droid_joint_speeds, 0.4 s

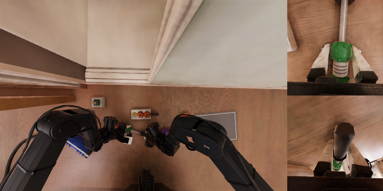R joints 41 146 -63 -47 -8 132, 67 -2 19, -20 41 -89, -90 27 33, 25. L joints -20 137 -45 -62 -16 93, 104 115 18, -16 -54 -83, -96 29 -1, 37. Camera 357 7 605, -3 0 -100, -1 -100 0

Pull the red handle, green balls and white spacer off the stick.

[-0.21, 0.00, 0.46, -0.47, 0.17, -0.12, 1.00, 0.00, 0.00, 0.00, 0.00, 0.00, 0.00, 1.00]
